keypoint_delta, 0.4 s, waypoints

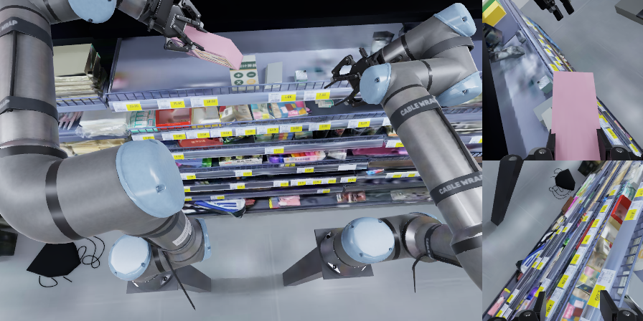R 258 614 532, -57 82 10, -54 -46 71, 55. L -109 506 633, 75 66 7, -37 49 -79, 40. Camera 764, -1 89 46, 100 1 0

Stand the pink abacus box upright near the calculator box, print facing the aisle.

R500500500503502497498498503 L439557521520475529480525473
